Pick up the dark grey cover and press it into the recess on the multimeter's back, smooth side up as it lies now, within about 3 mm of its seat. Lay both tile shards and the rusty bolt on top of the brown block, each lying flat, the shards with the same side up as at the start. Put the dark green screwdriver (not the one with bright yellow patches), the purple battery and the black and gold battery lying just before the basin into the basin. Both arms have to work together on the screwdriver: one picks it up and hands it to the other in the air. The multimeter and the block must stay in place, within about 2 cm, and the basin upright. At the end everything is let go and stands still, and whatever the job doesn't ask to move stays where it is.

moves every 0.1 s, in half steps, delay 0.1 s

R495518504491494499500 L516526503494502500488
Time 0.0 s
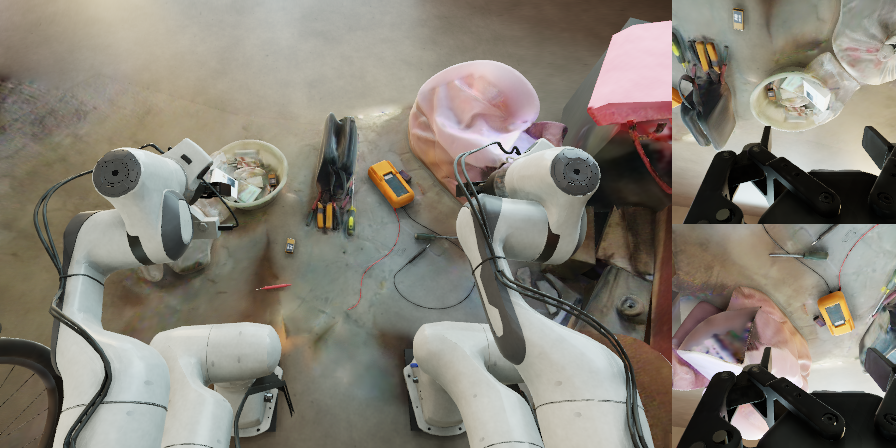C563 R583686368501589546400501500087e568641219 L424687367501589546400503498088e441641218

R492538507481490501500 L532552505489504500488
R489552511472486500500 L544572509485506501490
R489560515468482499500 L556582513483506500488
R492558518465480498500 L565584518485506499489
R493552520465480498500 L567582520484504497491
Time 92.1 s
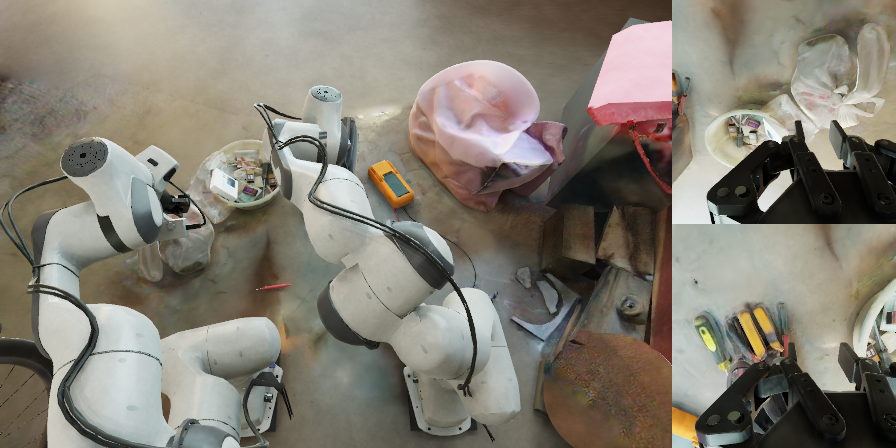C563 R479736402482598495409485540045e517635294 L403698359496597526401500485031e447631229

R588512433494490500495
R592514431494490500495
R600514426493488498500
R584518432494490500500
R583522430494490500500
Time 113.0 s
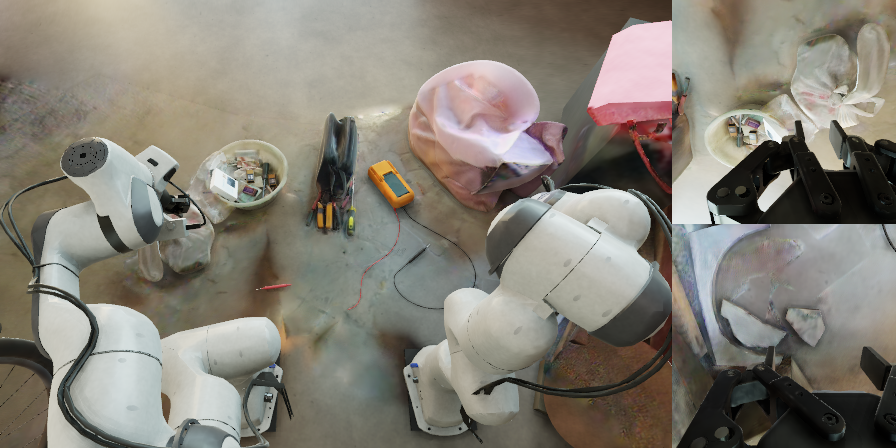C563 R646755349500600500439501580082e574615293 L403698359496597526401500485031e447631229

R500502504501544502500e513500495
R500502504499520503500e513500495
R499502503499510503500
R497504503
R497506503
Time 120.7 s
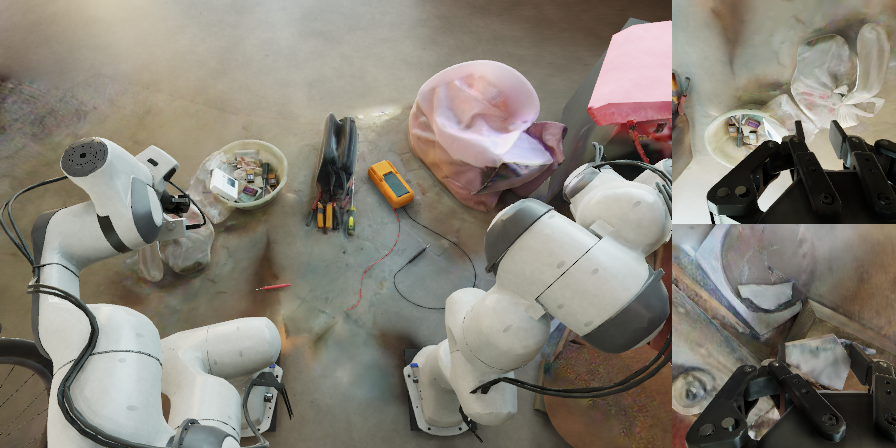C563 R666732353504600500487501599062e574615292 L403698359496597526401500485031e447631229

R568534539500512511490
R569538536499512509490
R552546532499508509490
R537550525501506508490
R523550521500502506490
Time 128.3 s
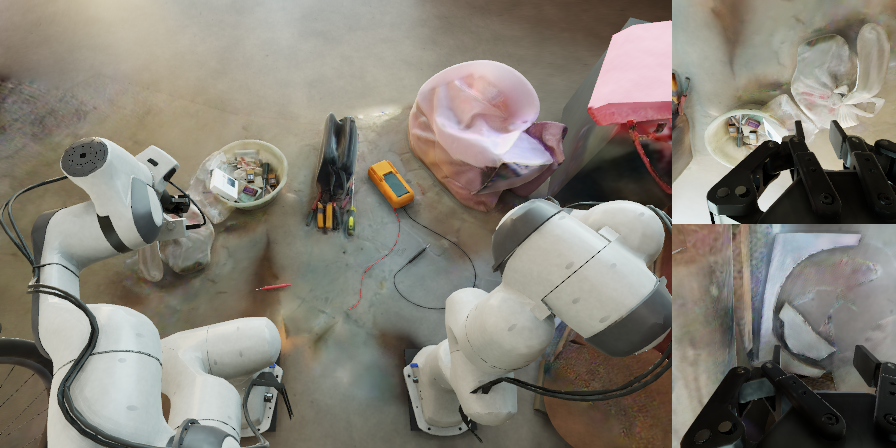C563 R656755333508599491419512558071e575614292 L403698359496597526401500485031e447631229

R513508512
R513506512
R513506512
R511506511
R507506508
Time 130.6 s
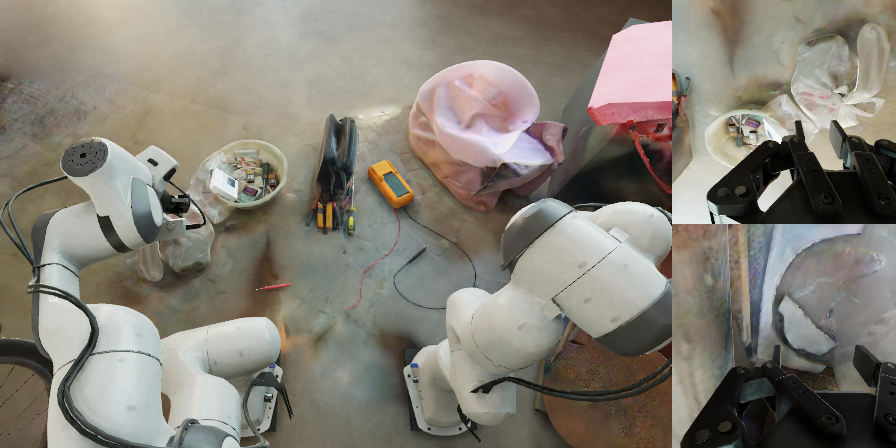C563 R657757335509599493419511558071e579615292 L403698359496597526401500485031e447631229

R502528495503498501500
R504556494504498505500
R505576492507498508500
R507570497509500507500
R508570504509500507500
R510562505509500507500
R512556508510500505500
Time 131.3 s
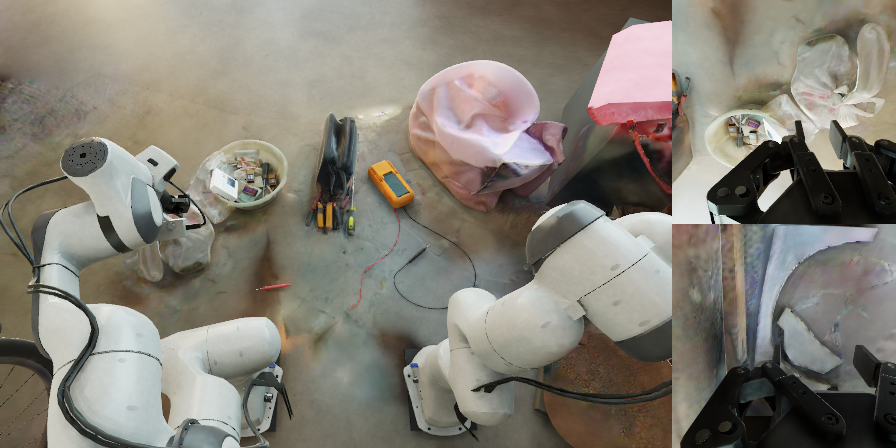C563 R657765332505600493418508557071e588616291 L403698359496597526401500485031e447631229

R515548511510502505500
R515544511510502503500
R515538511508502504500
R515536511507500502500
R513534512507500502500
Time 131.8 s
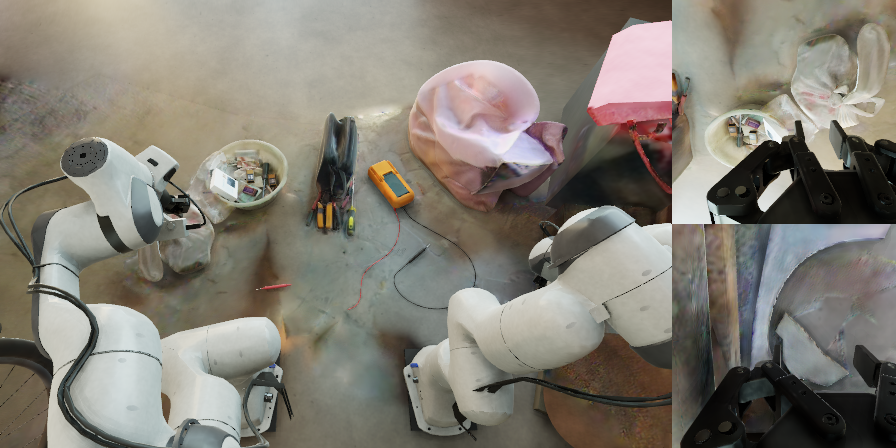C563 R657771331503600494418505557071e596618290 L403698359496597526401500485031e447631229

R513534512509500501500
R511534511510500503500
R509530512507500502500
R509524512507500502500
R509518514506500500500
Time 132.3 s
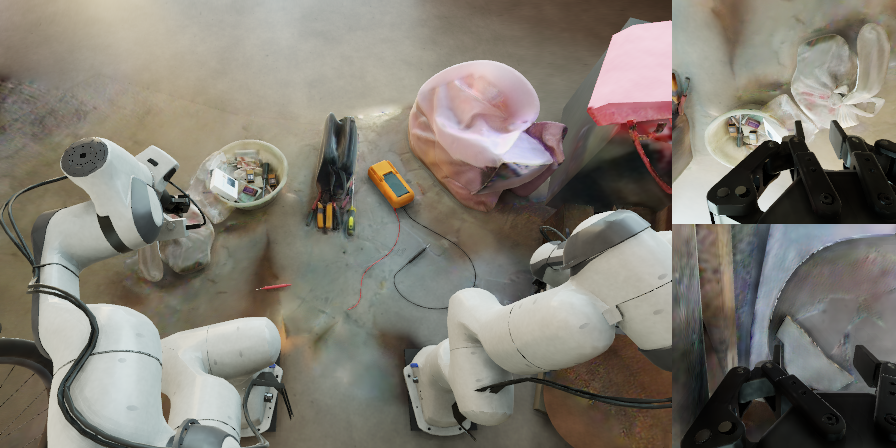C563 R658775331501600496418503558071e601620289 L403698359496597526401500485031e447631229

R509514514
R509512512
R509512512
R507512508
R505510507
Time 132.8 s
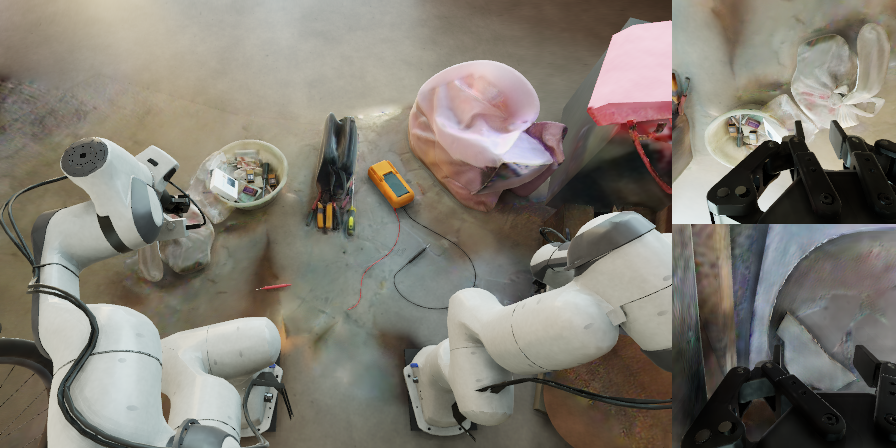C563 R659776332501600497418502557071e603621289 L403698359496597526401500485031e447631229

R502506506
hold
hold
hold
hold
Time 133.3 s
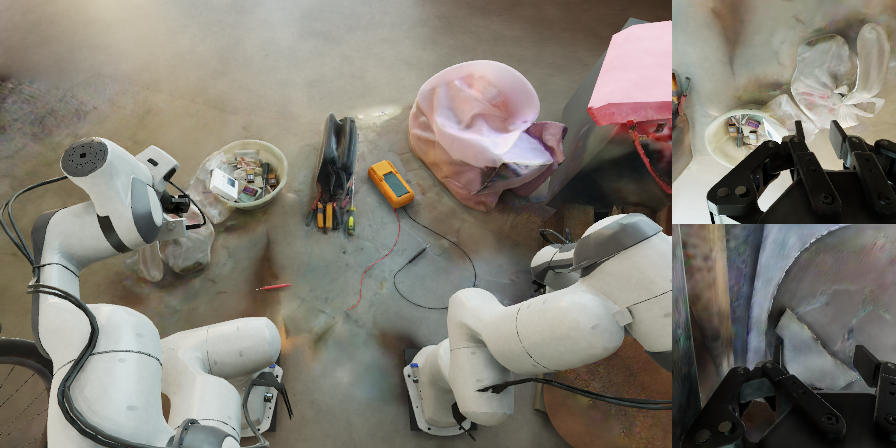C563 R659777333501600499418501558071e605622288 L403698359496597526401500485031e447631229

R499498496
R499498496
R499498496
R499498496
R499498496
R499498496
R499498498
R499498498
R499498498
R499498498
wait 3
R497498497
R497500497
R497506497
R497514497
R497516499
R498520501
R499520503
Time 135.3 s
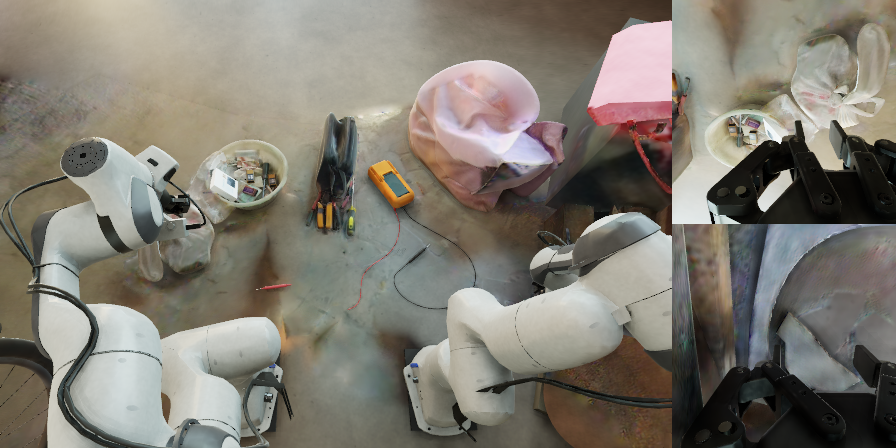C563 R659777332502600497418503557071e605622289 L403698359496597526401500485031e447631229

R498520505
R500518506
R501516508
R494514513
R486512520
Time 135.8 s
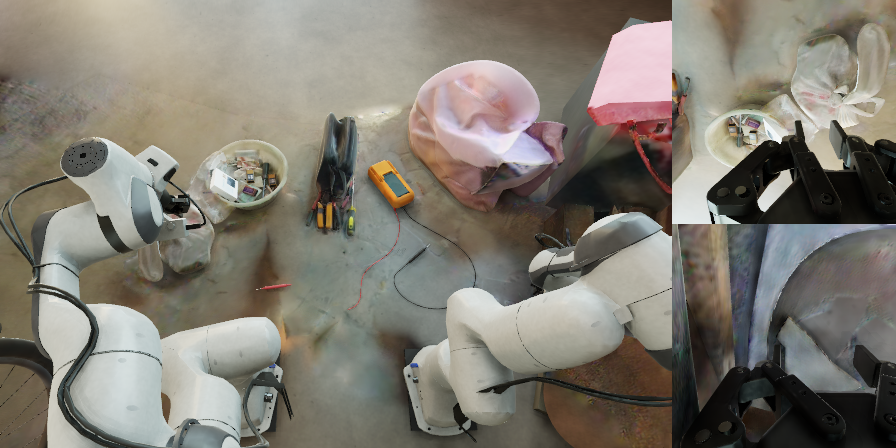C563 R658778331502600497418503557071e605622289 L403698359496597526401500485031e447631229

R479512525
R476512526
R474510527
R476508526
R475508524
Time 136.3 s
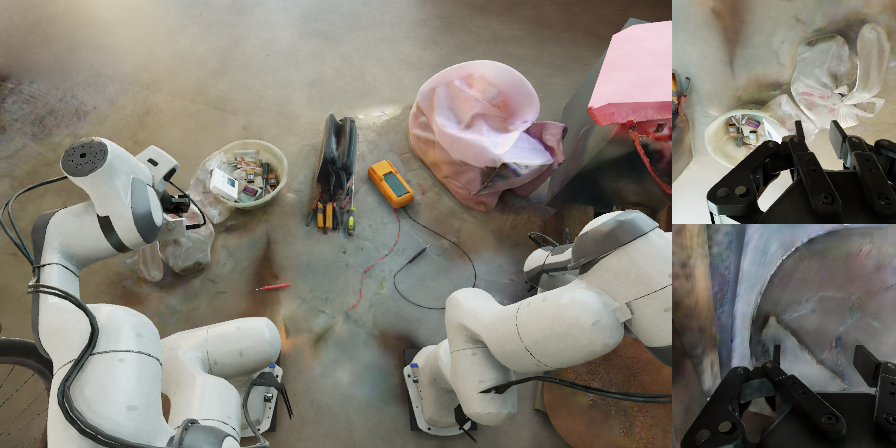C563 R655779334502600497418503558071e605622290 L403698359496597526401500485031e447631229

R471508526
R475508520
R478508517
R486492509
R493476505
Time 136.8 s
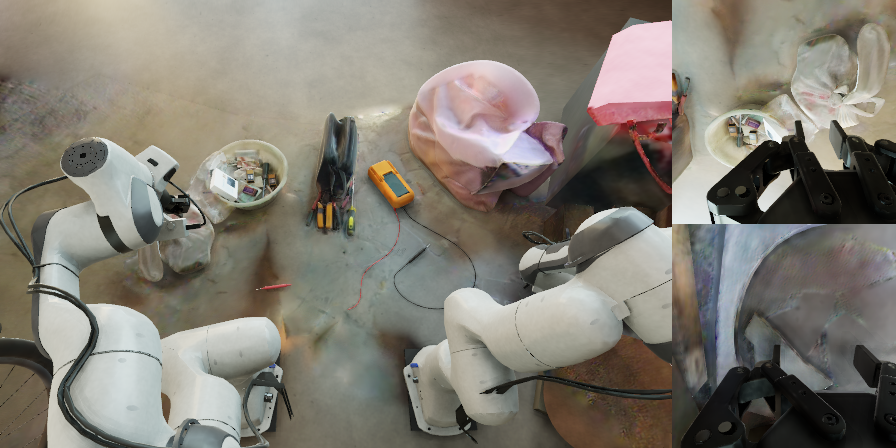C563 R653779336502600497418503558071e604622291 L403698359496597526401500485031e447631229

R500470504503486503494
R504466500501468504494
R505470496500456504500
R505474496500450504500
R504478499500448504500
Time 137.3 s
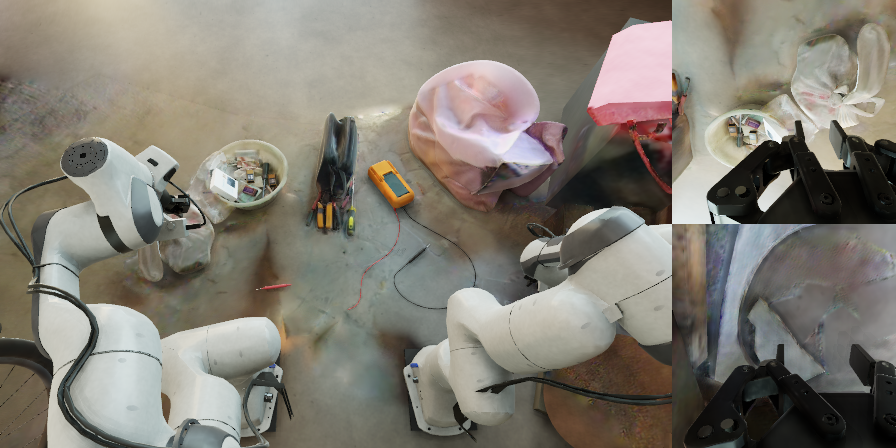C563 R653775338502600498411503546065e600620290 L403698359496597526401500485031e447631229

R504478500500448504500
R504478500500448506500
R505476502500446506500
R508476504502446506500
R508474505502446506500
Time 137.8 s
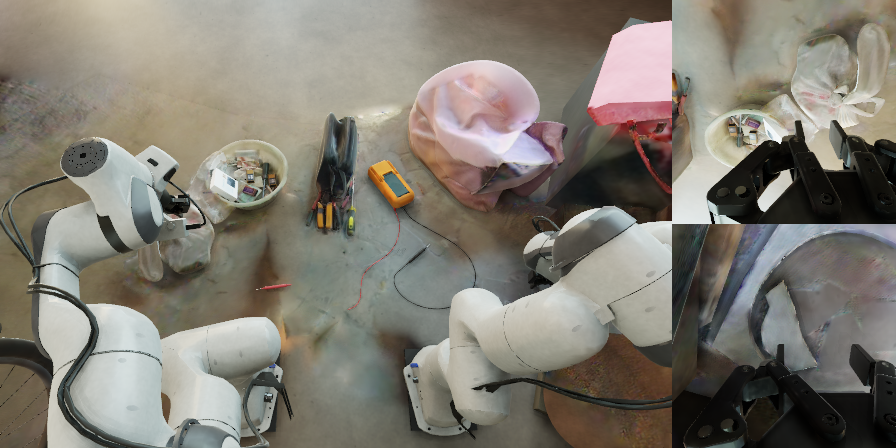C563 R654771338502600498401502516065e597618290 L403698359496597526401500485031e447631229

R511474507502446506500
R511474507502446506500
R510480509501460504500
R508486510501476504500
R505492509502488506500
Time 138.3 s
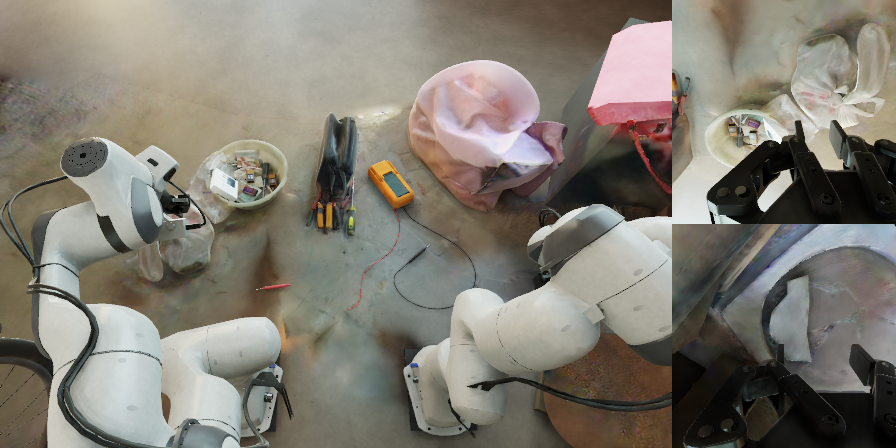C563 R655768338502600499401501487065e593617290 L403698359496597526401500485031e447631229

R504494509502492506500
R505494509502494506500
R506494511504496505500
R505496509503496503500
R503498507
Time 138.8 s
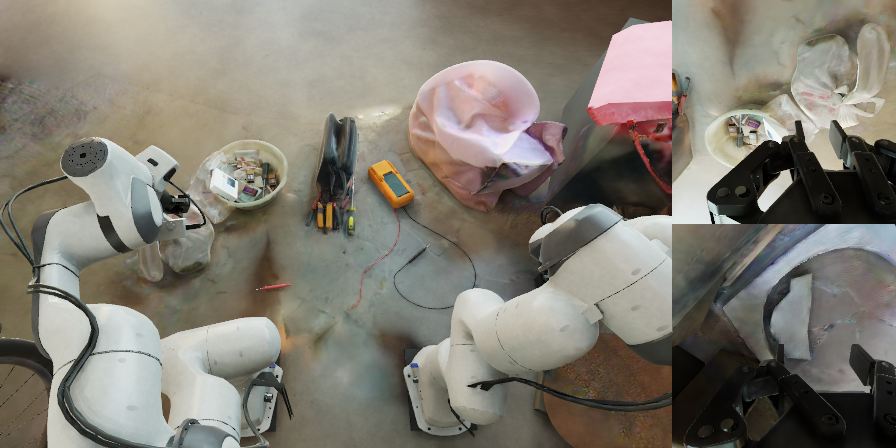C563 R656767338501600499401500484065e593617290 L403698359496597526401500485031e447631229

R500502504
R499502503
R499504503
hold
hold
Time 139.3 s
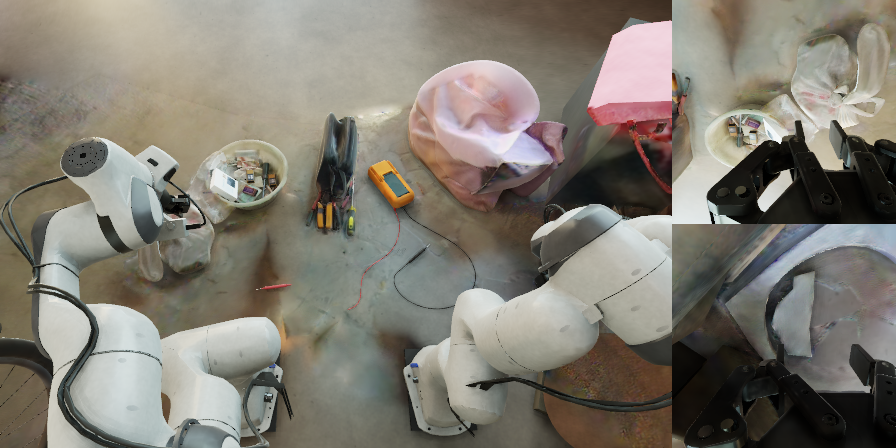C563 R656766338500600499402500482065e593617290 L403698359496597526401500485031e447631229

hold
hold
hold
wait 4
R504504494500516500505
R505508490500532500505
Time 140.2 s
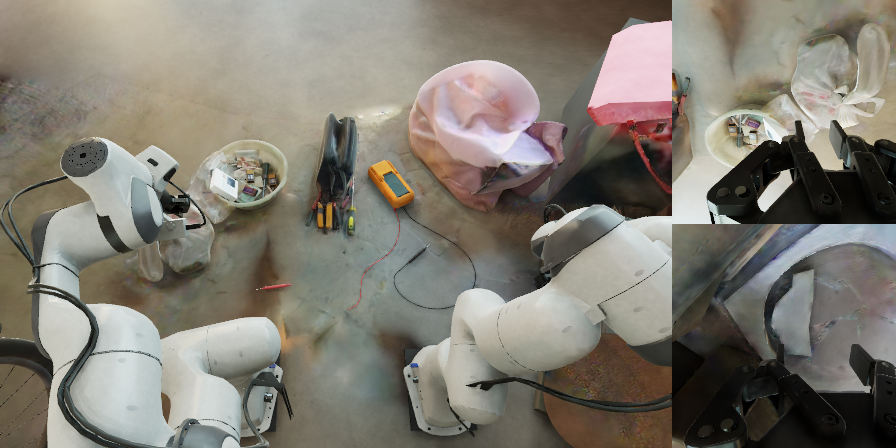C563 R656767339500600500401499483066e594617290 L403698359496597526401500485031e447631229

R506512487500546500500
R506516487499550498500
R507518489499552498500
R508518493499554496500
R507518495500554496500
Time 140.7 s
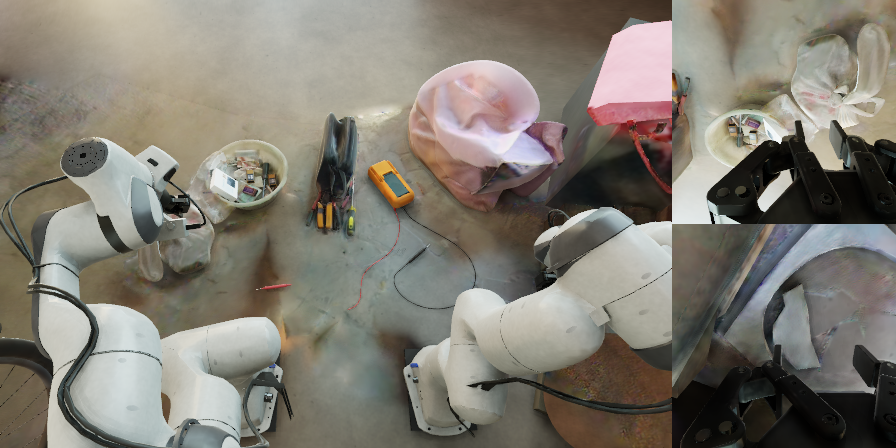C563 R657769335499600499400499510070e596618289 L403698359496597526401500485031e447631229

R507516495500554496500
R507516495500554496500
R506516493500554496500
R507520495500552496500
R505522496500550496500
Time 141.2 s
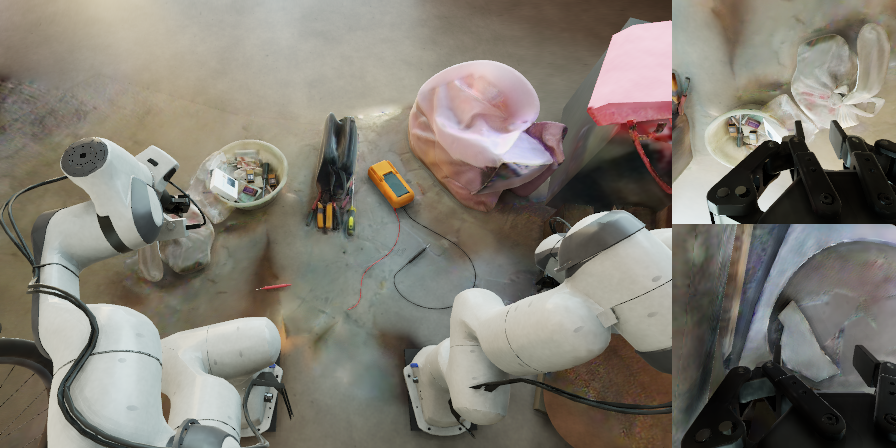C563 R658771333499600499409500542070e599619288 L403698359496597526401500485031e447631229

R503530501501534497500
R501534502501522497500
R503534503501512497500
R503532503501508497500
R506528504
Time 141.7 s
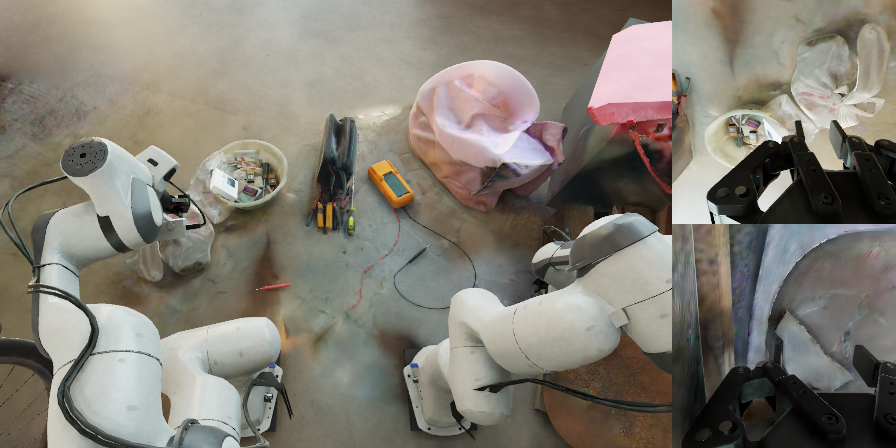C563 R658776332499600499417500556070e603621288 L403698359496597526401500485031e447631229

R506524504
R506520504
R508520504
R505520502
R505522502
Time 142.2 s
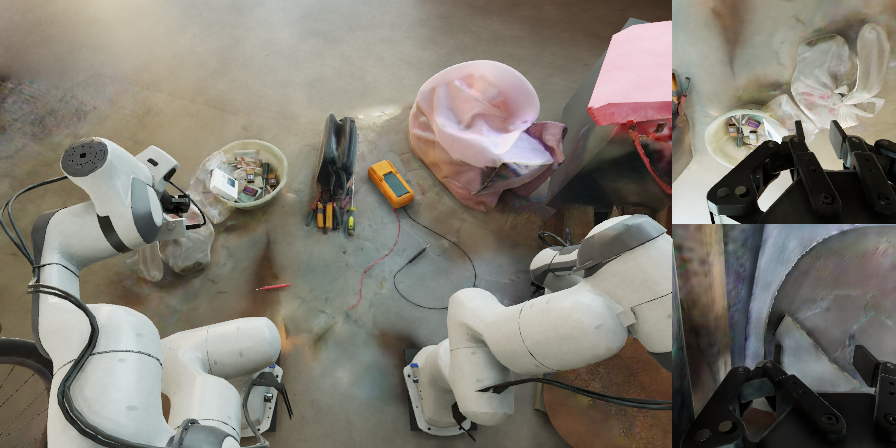C563 R658779332500600498418501557070e607622288 L403698359496597526401500485031e447631229

R503522503
R503520503
R501520504
R501520504
R501520504
R501520504
R501520504
R501520504
R501498504
R501478504
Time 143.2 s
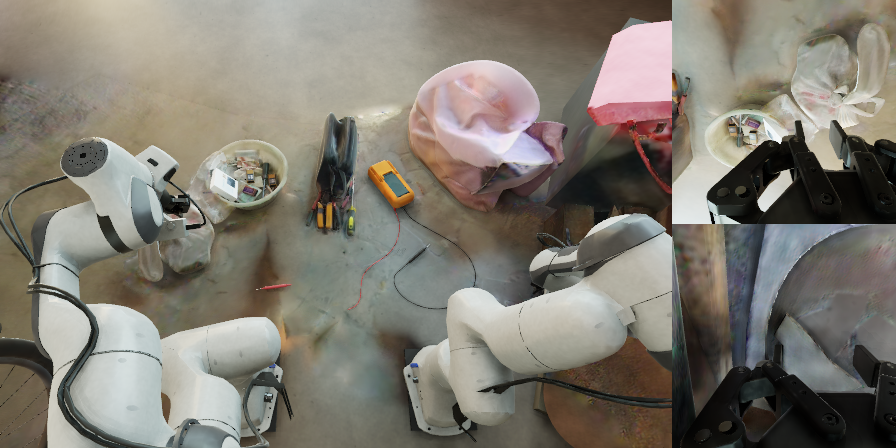C563 R659779332501600498418502557070e606622288 L403698359496597526401500485031e447631229

R493458505503504501500
R484442502501506502500
R476444494496518501500
R469454486493532503500
R463470480491542504495
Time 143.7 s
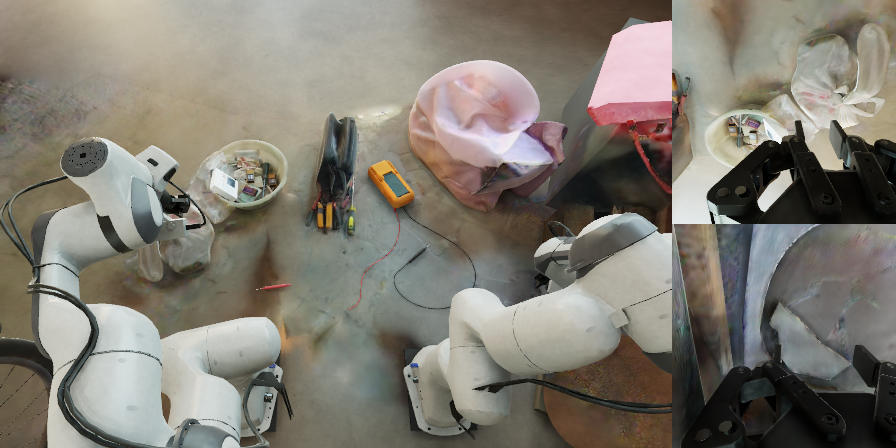C563 R659774335498600501422498563070e602620288 L403698359496597526401500485031e447631229

R459480477491552505495
R458484479492556507494
R459486481492558507500
R461484482491558505500
R462484484489558506500
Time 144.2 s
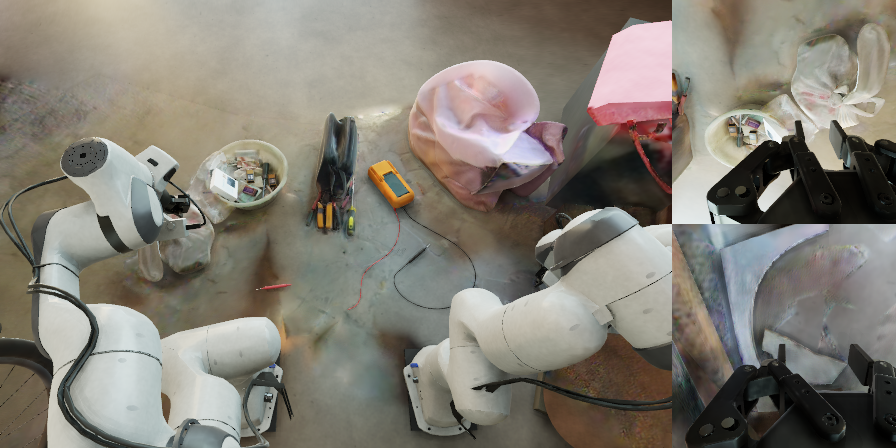C563 R654771333493600500444496583062e597618289 L403698359496597526401500485031e447631229

R463486486489558506500
R466486489491558505500
R470486490491558505494
R473486491492558507494
R478488493493558509495
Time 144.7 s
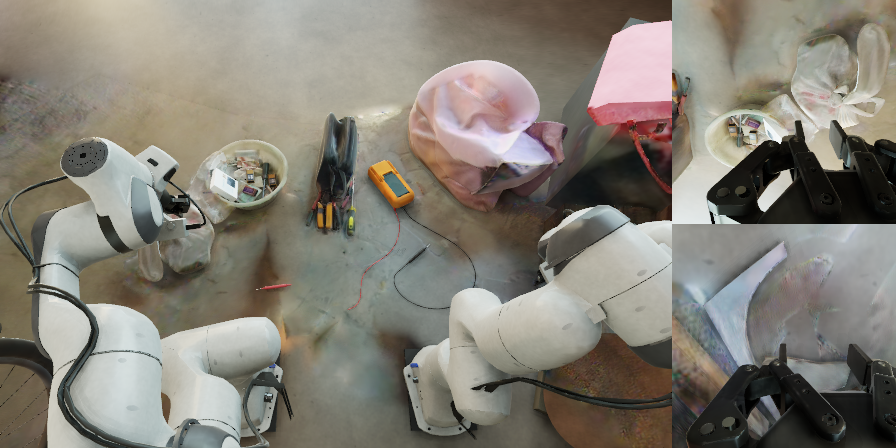C563 R651770332488599500476497597058e594618290 L403698359496597526401500485031e447631229

R482488496495558510500
R490488497498558511500
R497488499500558513500
R507490502500558513500
R512492504501558515500
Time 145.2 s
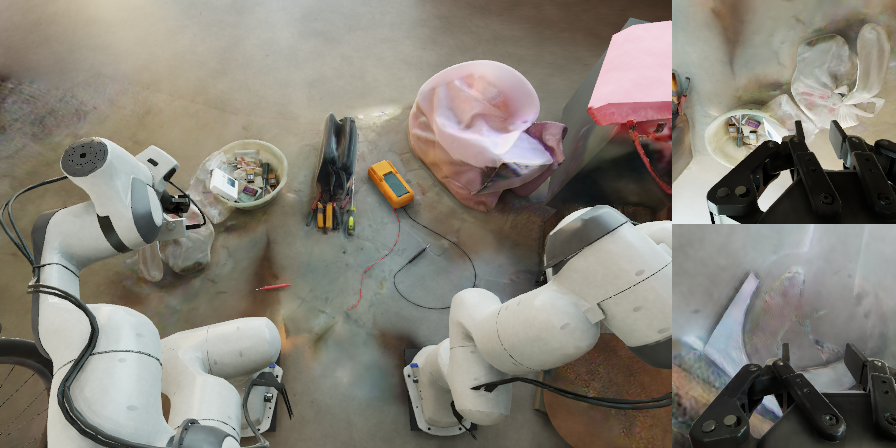C563 R650770332482598505510497599056e594618289 L403698359496597526401500485031e447631229

R514494508504556516500
R518498513504558518500
R518500514504558518500
R519502516504558518500
R519502516504558518500
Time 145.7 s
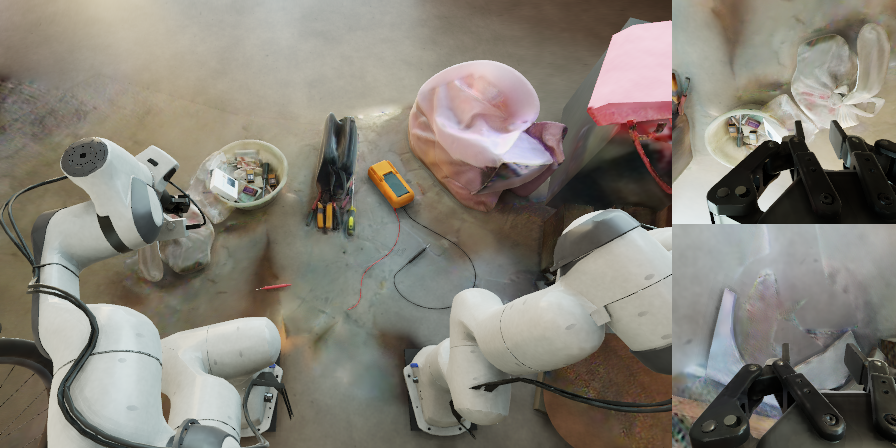C563 R653769333478596515543496590056e597618288 L403698359496597526401500485031e447631229

R519502516507558519500
R519502516507558519500
R517502517507558519500e520508503
R513510517504548516500e524510506
R507514519503536514500
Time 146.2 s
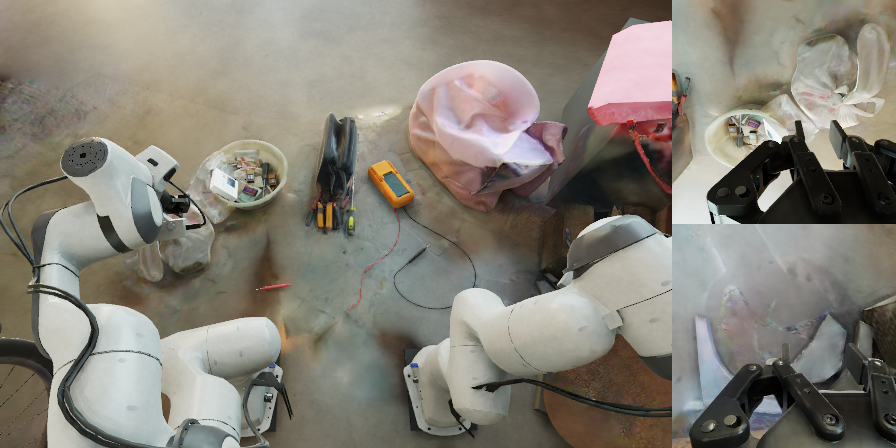C563 R658769335477593527571497571056e601620286 L403698359496597526401500485031e447631229

R503516520500526511500
R501514519501518508500
R502516516500514504500
R499518515499510503500
R499520513499508503500
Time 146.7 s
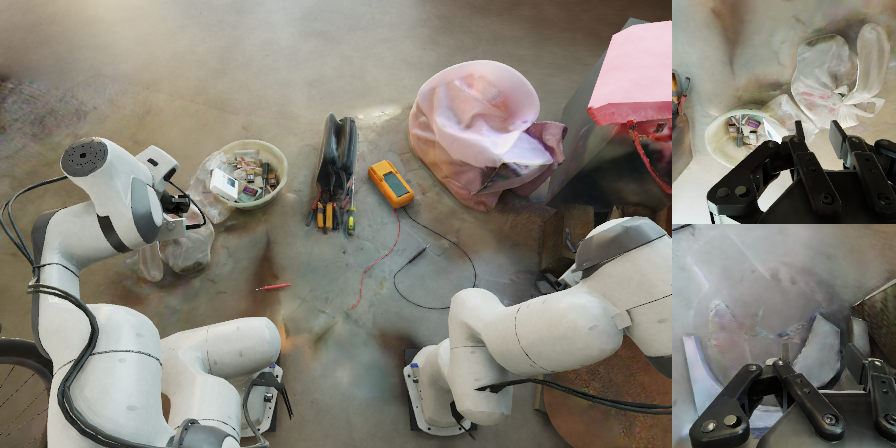C563 R659772337476592531578499563056e605622287 L403698359496597526401500485031e447631229

R498518511498508501500
R501514508498508501500
R501508508498508501500
R502504506498506501500
R502502506498506501500
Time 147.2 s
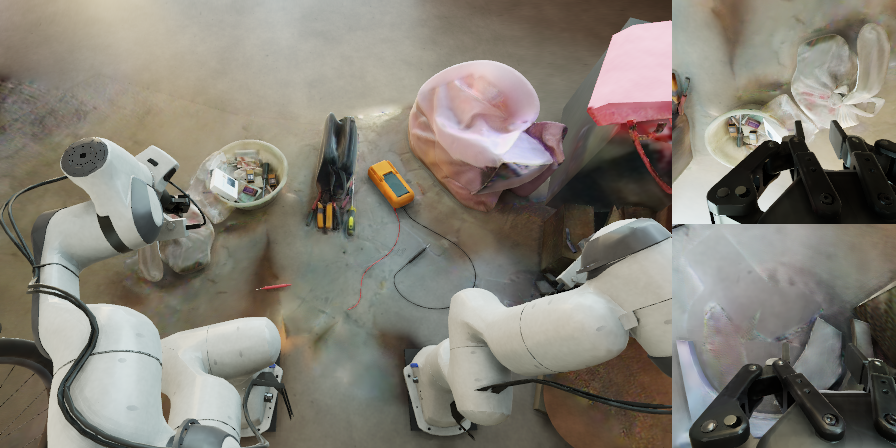C563 R659774338475592531578500562056e607623287 L403698359496597526401500485031e447631229

R500502504498506501500
R500502504
R499502503
hold
hold
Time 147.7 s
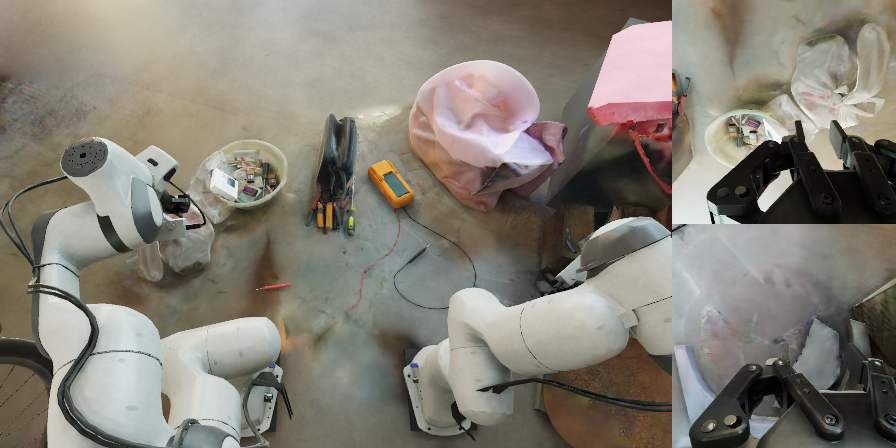C563 R659774339476592531580501560056e608623287 L403698359496597526401500485031e447631229

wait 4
R499506503
R498514505
R496518508
R495520508
R496516508
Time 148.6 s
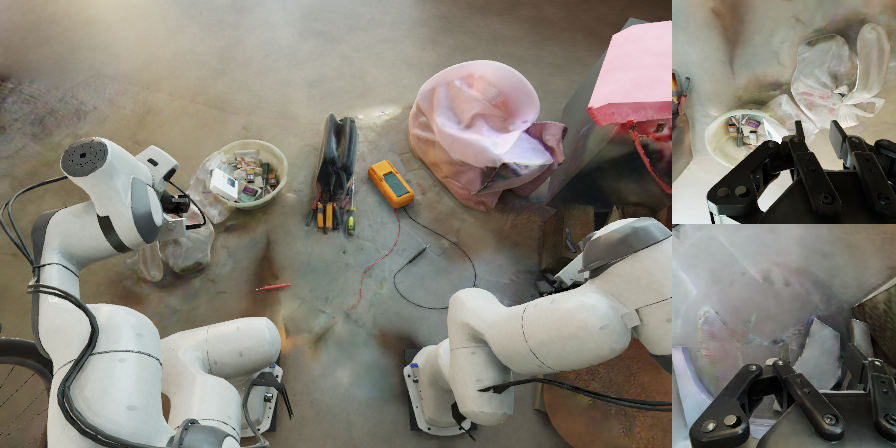C563 R659776339476592531580501560056e609623287 L403698359496597526401500485031e447631229

R496516508
R498514507
R498512507
R498512507
R500508506
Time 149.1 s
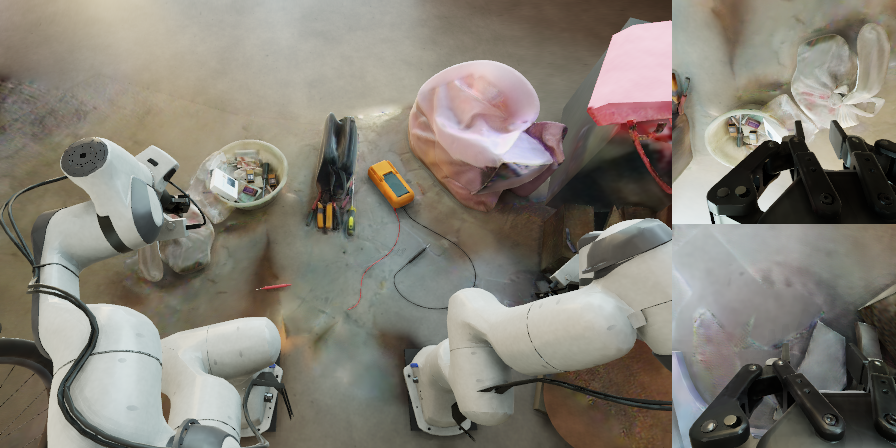C563 R658778339476592531580501560056e611625288 L403698359496597526401500485031e447631229

R500504506
R502502506
R502500506
R502498506
R502498506
R502498506
R501498504
R501500504
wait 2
R496500500
R490498495
R484498491
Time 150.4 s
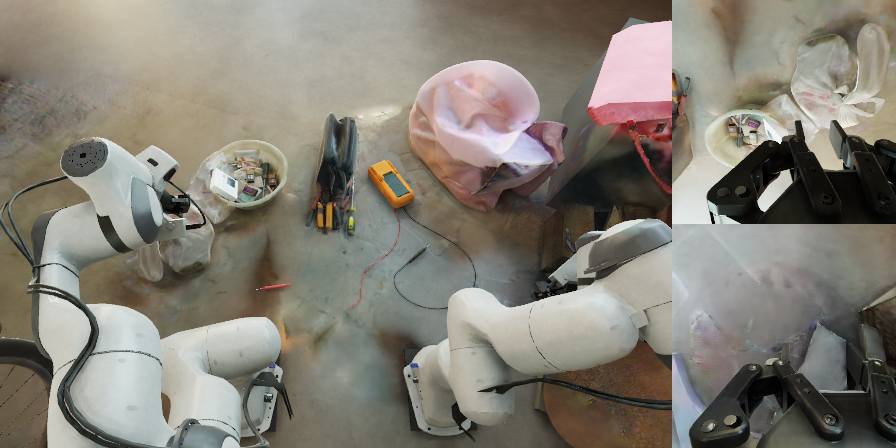C563 R658779340476592531580501560056e612625288 L403698359496597526401500485031e447631229

R478498487
R477498485
R475498479
R471498475
R470498473
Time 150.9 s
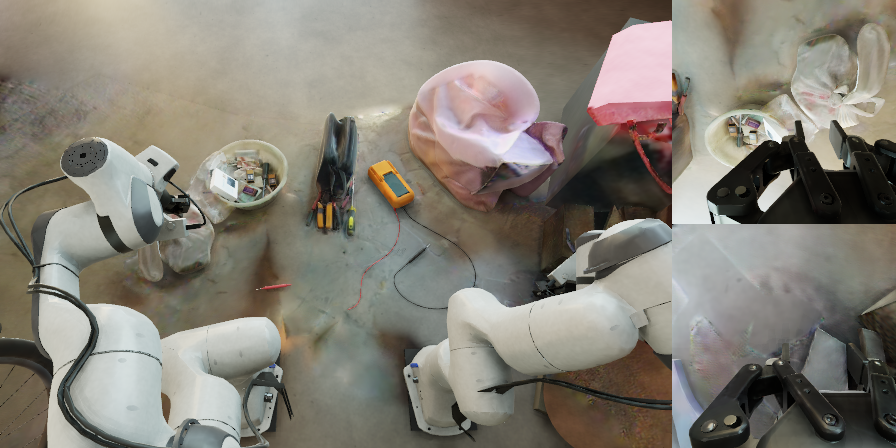C563 R657779341476592532581501559056e612625288 L403698359496597526401500485031e447631229

R468498471
R466496468
R469496469
R472496470
R475496473
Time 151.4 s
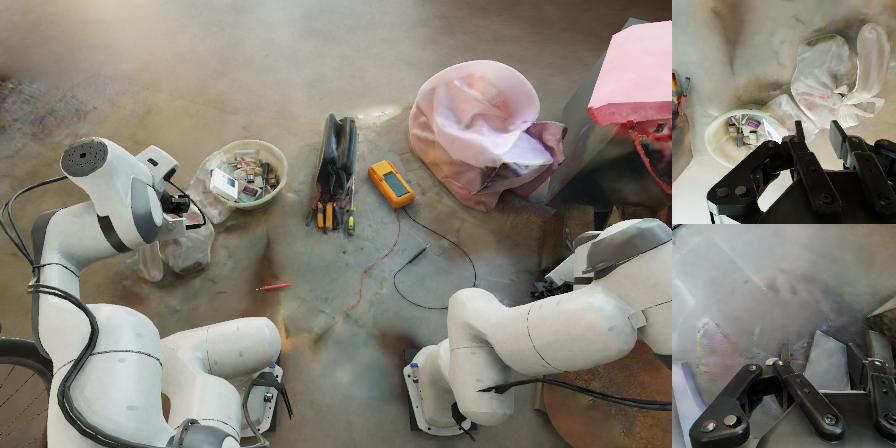C563 R655779340476591533581501559056e611625288 L403698359496597526401500485031e447631229

R478496474
R483496478
R490498485
R495498491
R499498496
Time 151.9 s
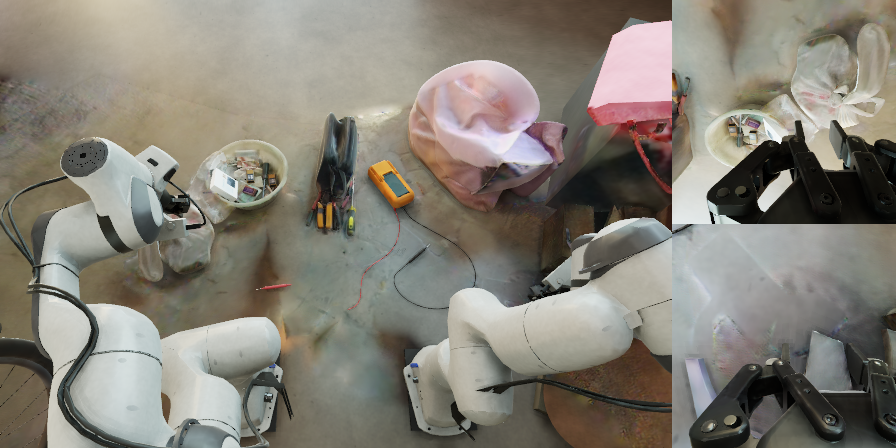C563 R652779337476592531580501560056e609624287 L403698359496597526401500485031e447631229

hold
hold
R503498501
R503498501
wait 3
R504484505
R507468506
R506462500493490494500
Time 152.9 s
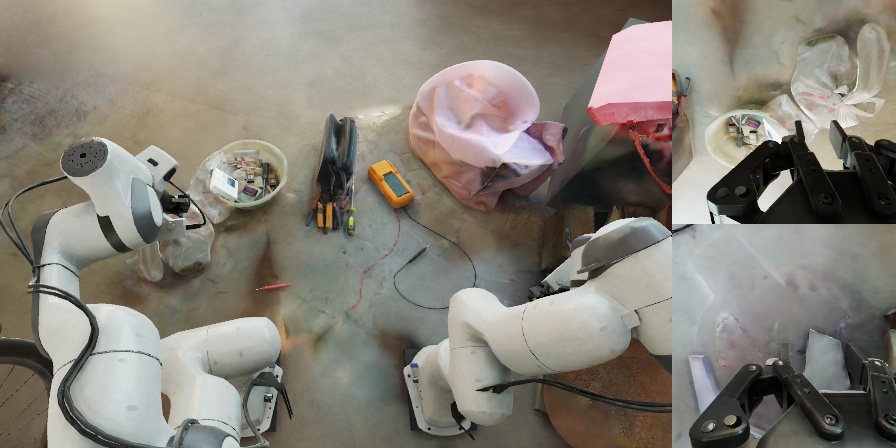C563 R652778337476592531580500560056e607623287 L403698359496597526401500485031e447631229

R502460493489480487500
R495464487483470483500
R489468481478466481500
R488472479475466479506
R492472478474466476506
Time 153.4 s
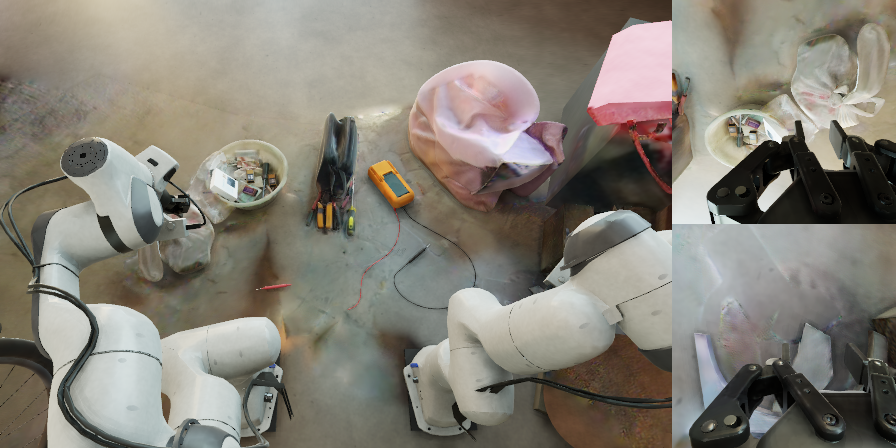C563 R654773336481596523570496571057e600620289 L403698359496597526401500485031e447631229

R495474476474468476506
R497474475476468475500
R499474475476468475500
R499474475475468473500
R499480481483438478500
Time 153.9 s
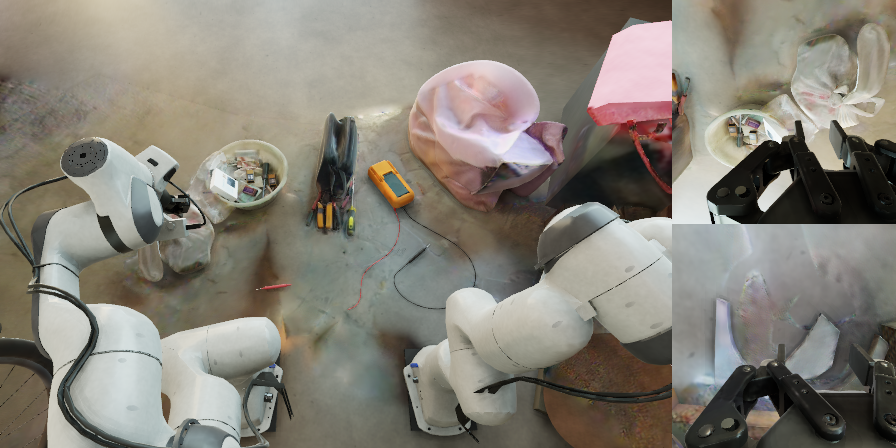C563 R653768333492599507551498586063e591617290 L403698359496597526401500485031e447631229

R500486489492406484500
R502492493497380493500
R504498494499368496500
R507500495499362496500
R505502496499358496500
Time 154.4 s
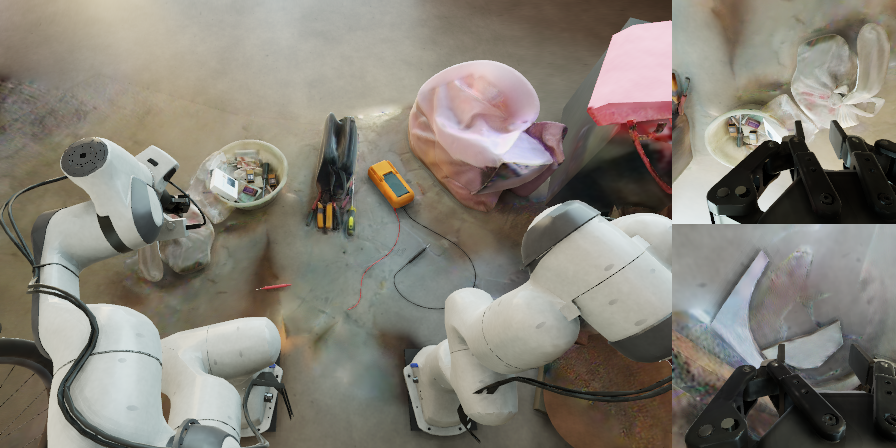C563 R653766331498600501491499600063e585615291 L403698359496597526401500485031e447631229

R506502498499356496500
R504502499499356498500
R506502500499356498500
R506502500499358498500
R507502502499358498500
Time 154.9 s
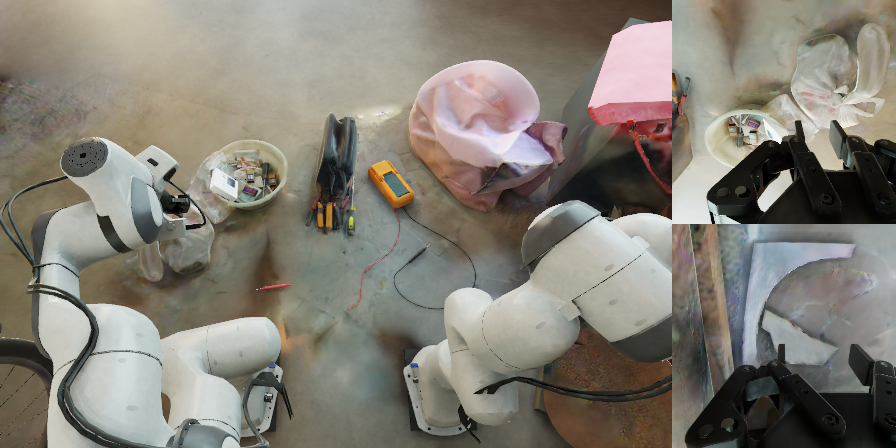C563 R652766331498600500416499554063e585615291 L403698359496597526401500485031e447631229

R508502504499358498500
R515502505499386498500
R521502505501420497500
R527500505501446497500
R533500507502458499500
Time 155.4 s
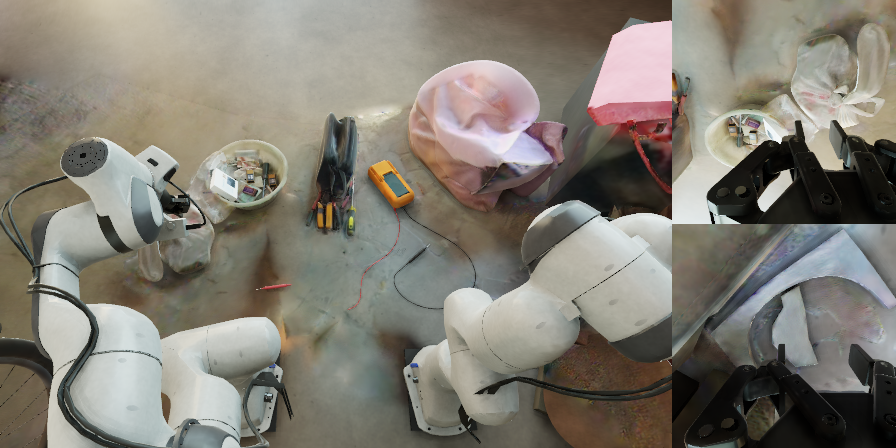C563 R653766330499600499401499484063e585615291 L403698359496597526401500485031e447631229

R533500509500462500500
R536502510500464500500
R530504510500472500500
R524506508499482503500
R520508507499488503500
